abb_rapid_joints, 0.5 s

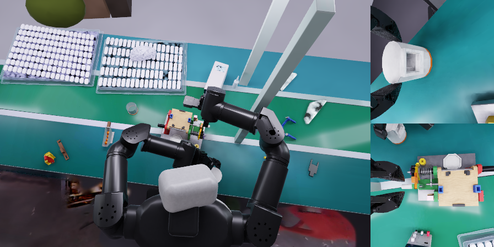R joints -97 -21 104 -86 -52 71 41, 492 -92 185, 0 2 -100, 98 -21 0, 22. L joints -75 11 -112 -101 -140 -35 28, 222 -152 57, -28 -42 -86, 83 -55 0, 87. Camera 49 -5 1389, 34 2 -94, 5 -100 0
T_ROB_R: MoveAbsJ [-97.2,-20.5,103.5,-86.0,-51.8,70.5,40.7], vmax, fine, tool0;
T_ROB_R: g_MoveTo 22.2;
T_ROB_L: MoveAbsJ [-75.0,11.1,-111.9,-100.6,-140.1,-34.6,27.8], vmax, fine, tool0;
T_ROB_L: g_MoveTo 86.9;

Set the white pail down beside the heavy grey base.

T_ROB_R: g_MoveTo 22.3;
T_ROB_L: MoveAbsJ [-76.1,11.9,-111.2,-102.7,-139.3,-35.8,27.8], vmax, fine, tool0;
T_ROB_L: g_MoveTo 46.1;
